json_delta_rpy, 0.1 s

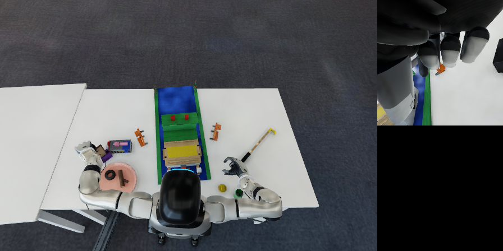R 242 -198 95, 10 70 -70, -99 15 1, 36, tips -14 -74 126, -14 -122 125, -1 -83 78, 13 -85 73, 29 -88 66. L 271 429 99, 19 -18 -96, 71 70 0, 21, tips 21 73 133, 19 107 131, 19 80 82, 32 83 74, 44 86 63. Camera -161 -29 1119, 51 1 -86, 5 -100 2

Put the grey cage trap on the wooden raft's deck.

{"right": {"grip": 0.45}, "left": {"position": {"x": -0.1, "y": -0.5, "z": 3.9}, "grip": 0.30}}
